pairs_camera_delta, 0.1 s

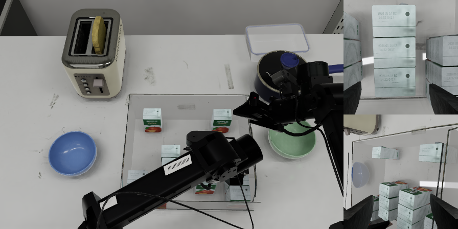R 182 6 804, -69 12 71, 71 28 64, 70. L 89 151 812, 1 27 96, 100 1 -1, 74. Camera 898, -1 -50 -87

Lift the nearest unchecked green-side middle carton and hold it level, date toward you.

R: position x=+0 y=+0 z=+0 rotation rx=+0.0 ry=-0.1 rz=+0.1 grip=+1 | L: position x=+0 y=+4 z=+7 rotation rx=+0.0 ry=-0.2 rz=-0.2 grip=+1
